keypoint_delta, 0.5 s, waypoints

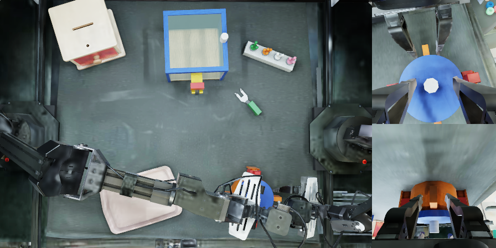R 259 823 -173, -65 76 5, -9 -2 -100, 37. L 191 766 -171, 58 80 -15, -25 0 -97, 49. Camera 870, 0 100 5, 100 0 0

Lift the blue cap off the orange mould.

R500500500500500495501500504 L502508502500501505497501497
